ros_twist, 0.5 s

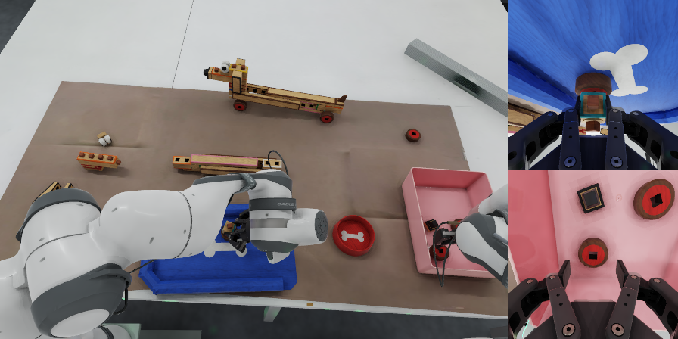R 322 -563 72, -1 0 -100, 1 -100 0, 65. L 339 73 43, 20 65 -73, -96 29 0, 32. Camera 0 -1 975, 51 1 -86, 6 -100 2

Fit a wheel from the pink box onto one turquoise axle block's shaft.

right_twist: {linear: {x: 0.000, y: 0.000, z: 0.000}, angular: {x: 0.00, y: 0.00, z: 0.00}}
right_gripper: {position: 0.066}
left_twist: {linear: {x: 0.000, y: 0.002, z: -0.001}, angular: {x: -0.07, y: -0.01, z: 0.00}}
left_gripper: {position: 0.000}
